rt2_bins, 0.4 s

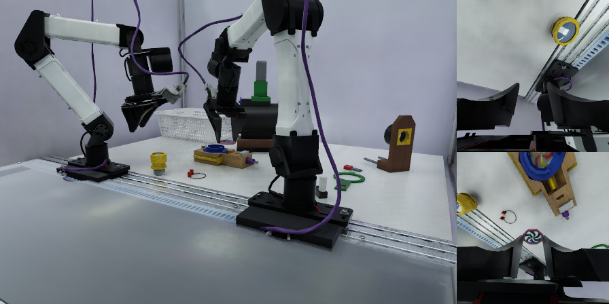R 183 -24 108, 16 24 -96, 79 -61 -2, 45. L 102 233 132, 10 -11 -99, -93 -36 -6, 65. Camera -598 -497 284, 83 50 -23, 51 -86 0

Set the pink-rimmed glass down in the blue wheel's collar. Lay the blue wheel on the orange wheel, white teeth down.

0 155 157 131 128 129 92 254 128 128 128 128 128 128 64
